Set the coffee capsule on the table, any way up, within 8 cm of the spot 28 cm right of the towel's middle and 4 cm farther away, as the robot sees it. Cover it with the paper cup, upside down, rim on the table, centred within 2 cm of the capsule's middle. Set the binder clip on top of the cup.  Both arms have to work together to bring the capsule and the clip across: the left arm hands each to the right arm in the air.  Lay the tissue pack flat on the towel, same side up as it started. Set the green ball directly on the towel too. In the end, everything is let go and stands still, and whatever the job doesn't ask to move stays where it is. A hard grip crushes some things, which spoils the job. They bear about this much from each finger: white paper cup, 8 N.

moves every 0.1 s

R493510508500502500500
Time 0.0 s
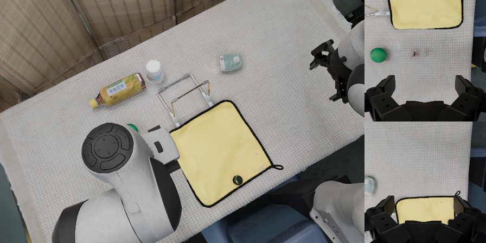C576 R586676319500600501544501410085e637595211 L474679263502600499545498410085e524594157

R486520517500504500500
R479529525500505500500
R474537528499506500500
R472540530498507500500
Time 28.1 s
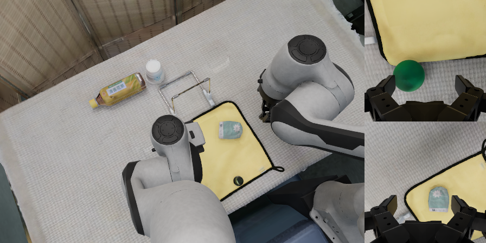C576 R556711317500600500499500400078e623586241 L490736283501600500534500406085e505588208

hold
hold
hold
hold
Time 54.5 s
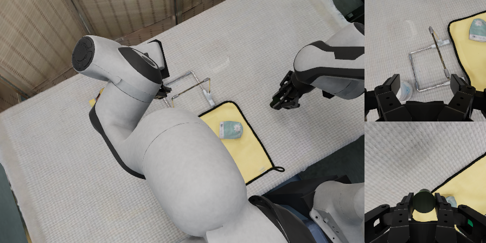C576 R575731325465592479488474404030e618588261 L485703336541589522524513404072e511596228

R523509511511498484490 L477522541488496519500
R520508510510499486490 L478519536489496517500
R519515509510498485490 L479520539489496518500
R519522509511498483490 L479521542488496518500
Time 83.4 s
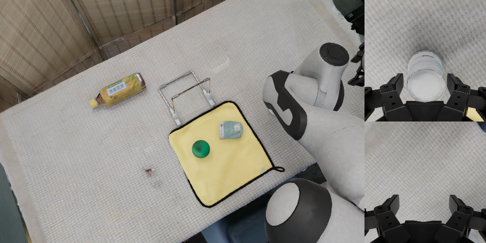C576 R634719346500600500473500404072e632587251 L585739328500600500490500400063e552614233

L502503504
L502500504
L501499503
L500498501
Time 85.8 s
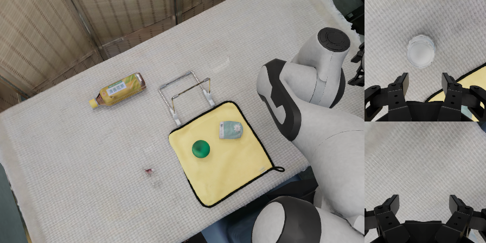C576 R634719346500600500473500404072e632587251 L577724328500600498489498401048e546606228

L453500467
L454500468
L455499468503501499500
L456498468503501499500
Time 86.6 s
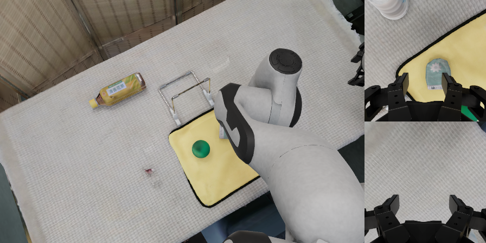C576 R634719346500600500473500404072e632587251 L548725314498600497491497400048e530595220

L459498469503502498500
L459498470503502498500
L459498470503502498500
L459498470503501498500
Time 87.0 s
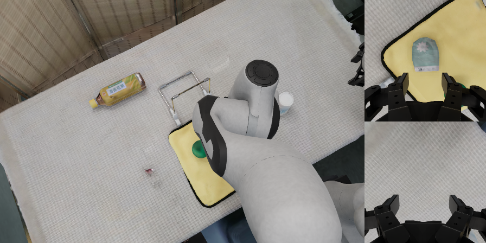C576 R634719346500600500473500404072e632587251 L536725308498600497490496401048e523592216

L460498471504501498500
L461498471504501497500
L462499471504501497500
L462499472504501497500
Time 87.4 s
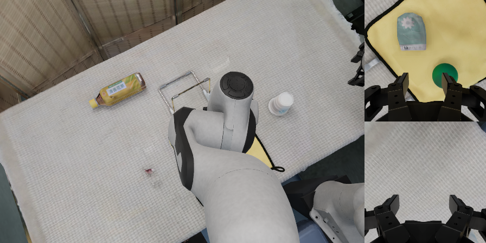C576 R634719346500600500473500404072e632587251 L522725301497600497491496400048e514589211

L463499472504502497500
L463498473504502497500
L464498473504502497500e468496469
L465498474504502497500e471497468
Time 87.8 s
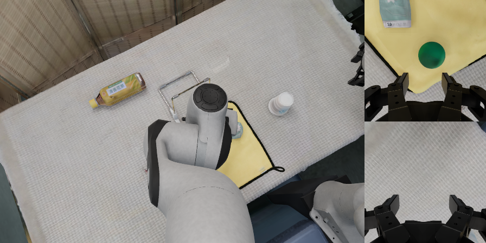C576 R634719346500600500473500404072e632587251 L507725293498600496491496401048e504588205

L465499474504502497500
L465499475504502498500
L466499476505502498500
L466499476505502498500
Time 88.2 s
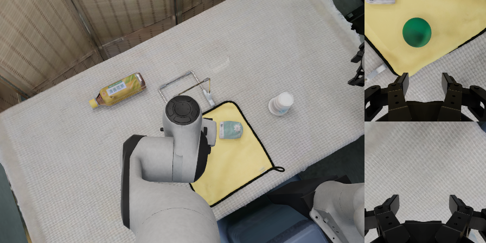C576 R634719346500600500473500404072e632587251 L494725286498600496491496401048e498587199

L465499476505502498500
L465499476505502498500
L465499476505502498500
L466499477504502498500
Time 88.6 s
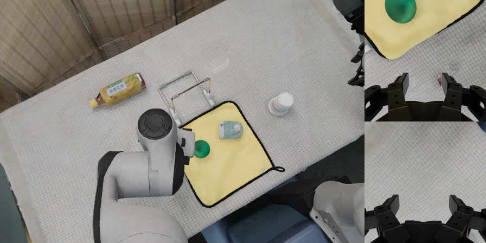C576 R634719346500600500473500404072e632587251 L481725280499600496491496401048e494588193

L466499477504502499500
L468506478504502499500
L470512479504502499500
L481523485504502499500
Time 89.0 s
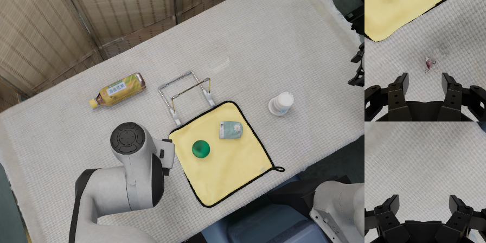C576 R634719346500600500473500404072e632587251 L469726273500600497491497400048e491588189

L491529491504502500500
L498533496503502501500
L503527500
L504525502
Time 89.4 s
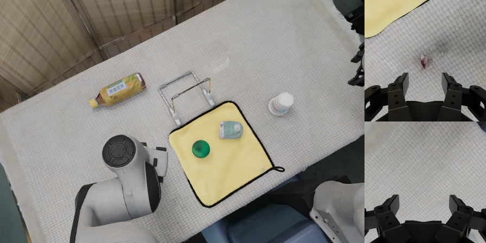C576 R634719346500600500473500404072e632587251 L467732271502600499491499400048e492588194

L503522503501501503500
L502520503
L501518501
L500517500501502503500
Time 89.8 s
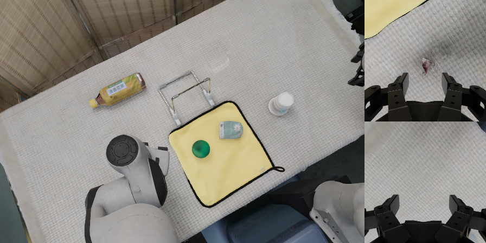C576 R634719346500600500473500404072e632587251 L468737272502600499491499400048e496588203

L500516500501502503500
L499515500501502503500
L498515499501501504500
L498512500501501504500
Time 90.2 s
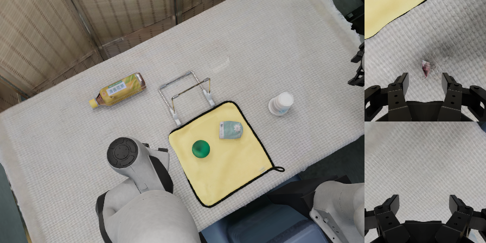C576 R634719346500600500473500404072e632587251 L468740272503600499491500400048e501589209

L498509500500501504500
L498506500500502504500
L497503501501501503500
L498502502501501503500
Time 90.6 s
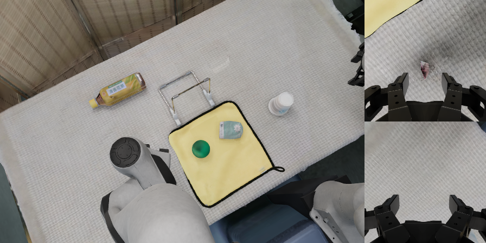C576 R634719346500600500473500404072e632587251 L468742271502600499490499401048e504590213

L498502502502501503500
L499502501
L500502499
L500502497
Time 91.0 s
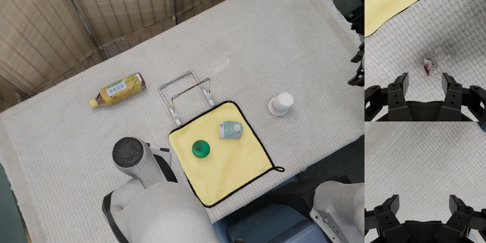C576 R634719346500600500473500404072e632587251 L467742272500600500489500401048e505590214

L500502496
L501501498
hold
hold
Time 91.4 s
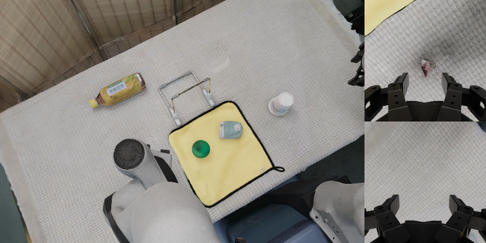C576 R634719346500600500473500404072e632587251 L467743272499600500489500401048e505590214

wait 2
L501506501500501499500
L501511501
L500515500499503500500
L496513500498503502500
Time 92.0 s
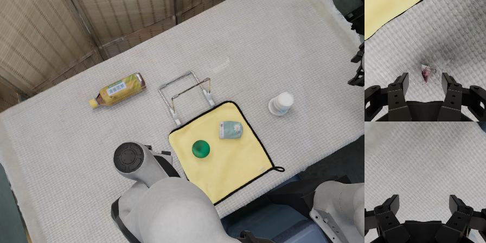C576 R634719346500600500473500404072e632587251 L469745271501600501489501401048e506591217

L495512501498503502500
L494510504
L495510505
L495510505
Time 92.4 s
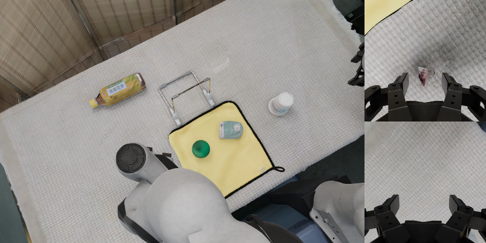C576 R634719346500600500473500404072e632587251 L469748270501600500487500401048e508593222

L496511505
L496510505
L496507505
L496504506
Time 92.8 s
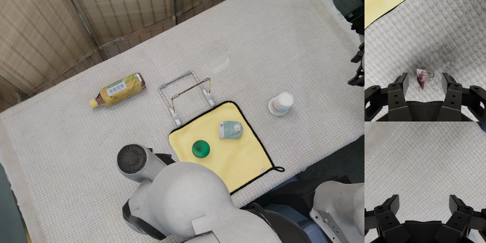C576 R634719346500600500473500404072e632587251 L468751270500600500487500401048e509594225

L496502506
L497500507
L497500506500500500460
L498500505500500500460
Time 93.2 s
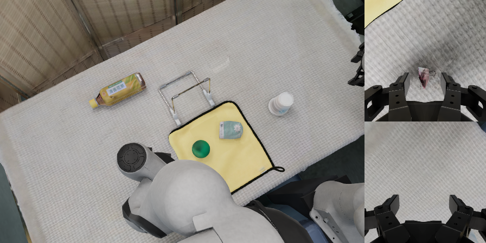C576 R634719346500600500473500404072e632587251 L468751271500600500487500401040e509595226

L499501503500500500460
L500501501499500500465
L501501500499500499474
L501500499499500499482
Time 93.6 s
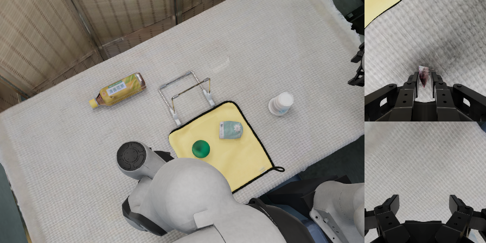C576 R634719346500600500473500404072e632587251 L467751272499600500487500401017e510595227

L502501499499500499483
L502500499499500499483
L502500499
L501500498
L501500498
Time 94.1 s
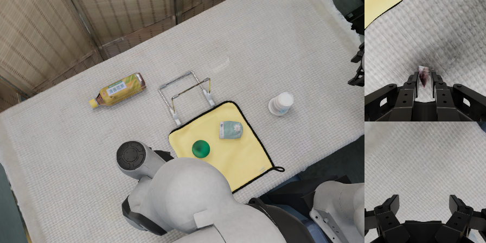C576 R634719346500600500473500404072e632587251 L467751272500600500487500401017e510595227

L501500498
L501500498
L501501498
L501501498
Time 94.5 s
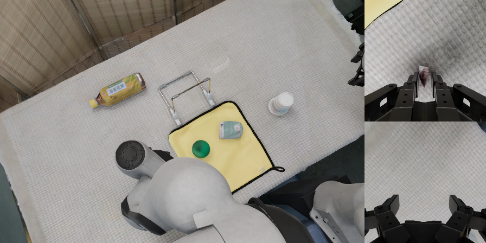C576 R634719346500600500473500404072e632587251 L467751272500600500486500401017e510595226

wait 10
R486498495497500503500 L501489499
R472496490495500505500 L501478499
R459494485492501508500 L502468500502501495490
R450492483491501510500 L506459505506502490490
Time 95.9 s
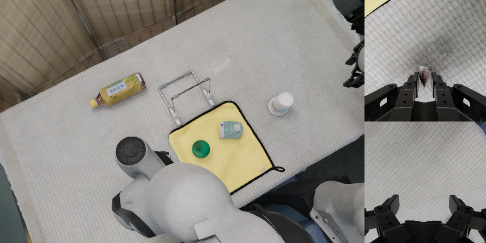C576 R630720344497600496473496404072e632587252 L466748270497600495485494401017e510594224

R448490481490501511500 L510455508508503484490
R448488481490501511500 L513452509510503481490
R449488480491501511500 L517452511511504479490
R449487480491501511500 L519452514512504478490
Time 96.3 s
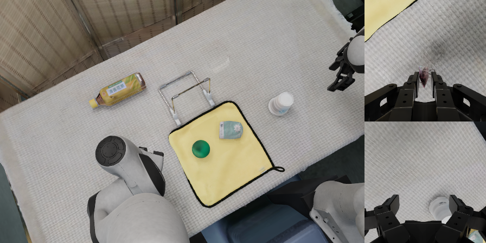C576 R614718339488598485473482405072e631587252 L467738269511599496481498402017e498589206

R449487480491501512500 L522454518512505478490
R449487479490501512500 L523456521513506478490
R449487480490501512500 L526463523513507480490
R449488480490500511500 L530469525513506481490
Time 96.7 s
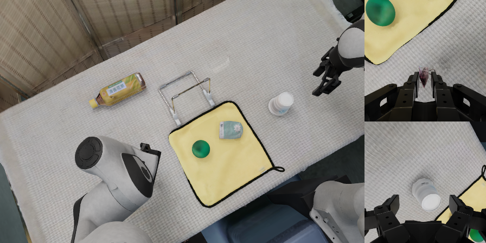C576 R599716333478595477474471408072e630587252 L473729272529596501477508403017e490588193

R449488480490500511500 L534475527512506481490
R450489481490500511500 L536479528512506482490e489503495
R450490481490500511500 L535481528511506483490e491502502
R451491482490500511500 L533482528511506484490
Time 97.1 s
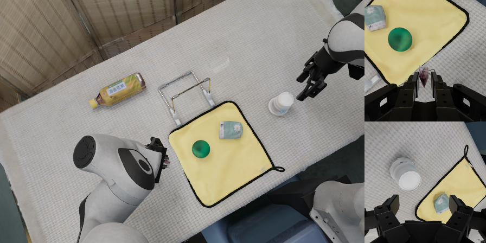C576 R585713328468589468477460411072e628587253 L485725276545589505475518405017e487589192

R451492482490500510500 L531483528511506485490
R452493483490499510500 L530484528512505485490
R452493483489499510500 L530484527512505485490
R451493483489499511500 L530484527512504484490
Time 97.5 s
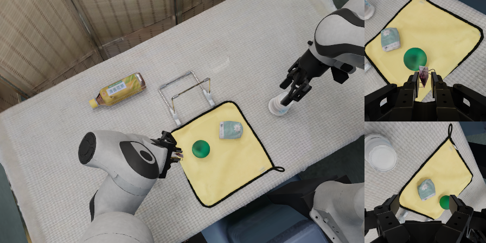C576 R571711322460582460480450416072e625587256 L495723281557582508474527407017e485590195

R451493484490499511500 L530484527512504484490
R451493484490499510500 L531484528512504484490
R451492484490499510500 L532483528512504484490
R451492483490499510500 L533483528513504483490
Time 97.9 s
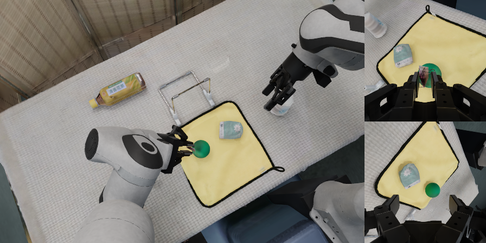C576 R559709318453575453484441421072e620587259 L503722285565575509473534410017e483591199

R451492484490499510500 L533482528513503482490
R452492484490500511500 L534482528513502481490
R452495483489500511500 L534482528513502481490
R453497481489500511500 L534482528513501480490
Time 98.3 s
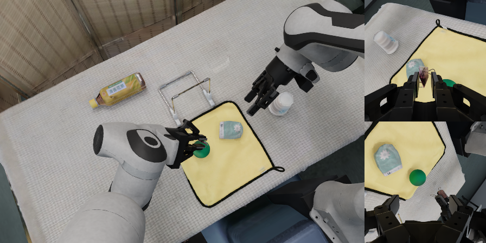C576 R543707312445564446490431428072e614588262 L514720290576564510474544414017e474595201

R455504478489499512500 L534483529514501480490
R459508477489499511500 L532484529514500481490
R470509483492499509500 L524487526512498485490
R477510486495499506500 L514489522509497489490
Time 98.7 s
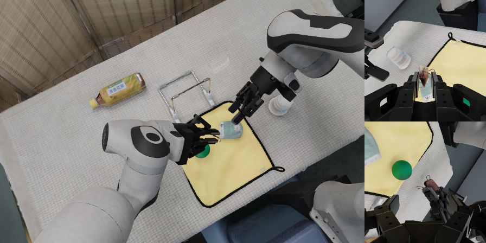C576 R533709306440554440496424435072e607590266 L522717294583554511477552418017e466600202

R481509488498499504500 L505492518508496492490
R482507488499500503500 L500493516507496495490
R483505488 L498495515506496496490
R485505490 L498495514506497497490
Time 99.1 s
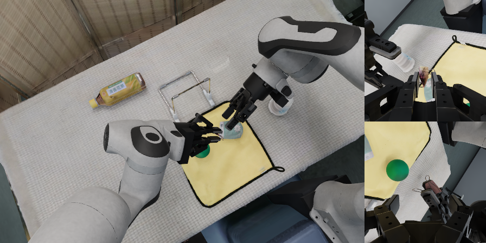C576 R529712302440551438498422437072e603592268 L524716295586550512480554419017e462602202

R490504494 L498495514506497497490
R492504495 L499496512505497497490
R492504495 L500497508503498498490
R492505494 L501499504
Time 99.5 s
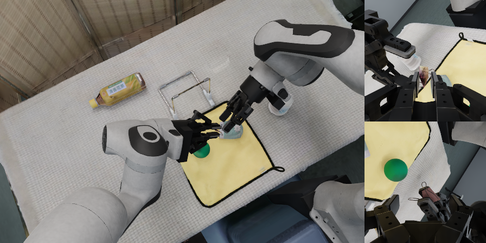C576 R526713300440551438498422438072e602592268 L523715298586548517483559421017e460604202

R491506493
R491506492
R493505494
R495503495
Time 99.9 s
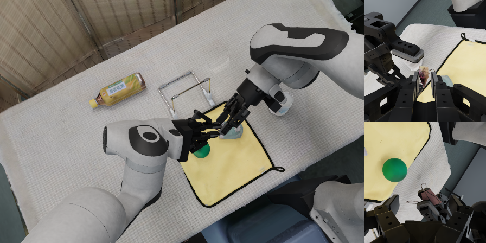C576 R524714299440551438499422438072e600592268 L524715298587547517484559421017e459605202

R497502497
R498501498
R498500498
R498500498
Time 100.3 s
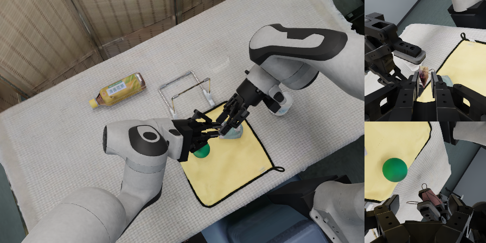C576 R524715299440551438499422437072e600592268 L524715298587547517484559421017e459605202

R499500498
R499499498
R500499499
R501498499
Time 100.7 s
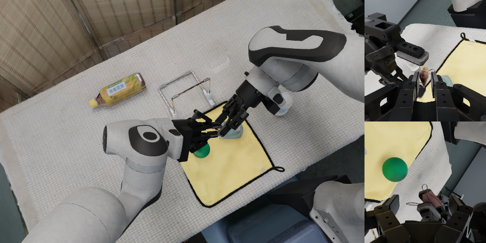C576 R524715298439551439499423437072e600592268 L524715298587547517484559421017e459604202

R501497500
R501497500
R501497500
R501497500
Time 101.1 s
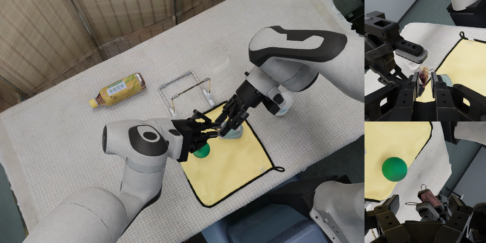C576 R524715298439551439499423436072e600592268 L523715298586548517483559421017e460604202

R501498500
hold
hold
hold
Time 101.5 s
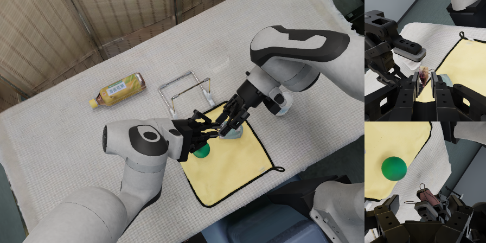C576 R524714298439551439499423436072e601592267 L523715298586548517483559421017e460604202

hold
hold
R500501500500500500460
R500501501500500500460
R500501501500500500460
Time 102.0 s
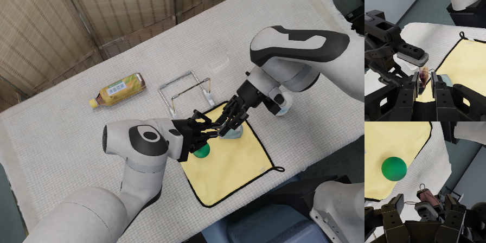C576 R524715299439551440499423436055e601592267 L523715298586548517483559421017e460604202

R500500500500500500460
R498499497499499501460
R498499497499499501460
R498499497499499501460
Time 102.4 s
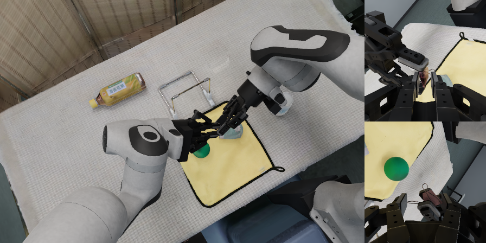C576 R524715299438551440498423436050e601592267 L523715298586548517483559421017e460604202

R498499497
R498499497
R498499497
R498499497
R498499497
R498499497
R498498498
R498498498
R498498498
R498498498
R498498498
R498498498
R498498498 L500499500500500499524
R498498498 L500499500500500499524
R498498498 L500499500500500499524
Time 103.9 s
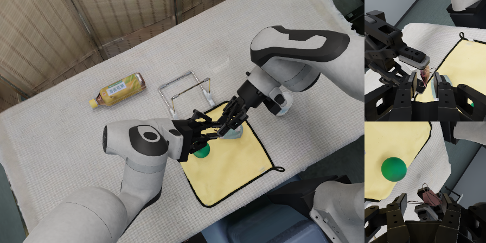C576 R524714298439550439500422437050e601592267 L523715298586548517483559421030e460604202

L500499500500500499515
R500502505 L500499500500500499506
R501502506
R501502506
R502503506
